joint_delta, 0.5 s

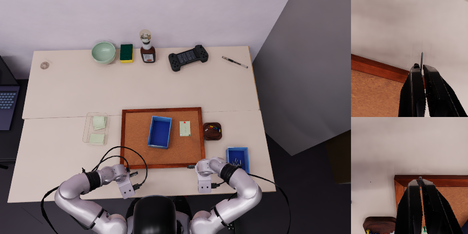R joints -117 -79 122 -23 -18 -38 48, 208 -166 82, 1 1 -100, -4 100 1, 4. L joints -110 75 -124 -33 5 -5 -51, 195 156 59, -1 1 -100, -38 93 1, 3. Camera 67 -46 1130, 35 -2 -94, -3 -100 1

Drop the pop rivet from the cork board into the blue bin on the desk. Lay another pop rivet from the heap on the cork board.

R506402537701464345445496 L531243612415358821501497
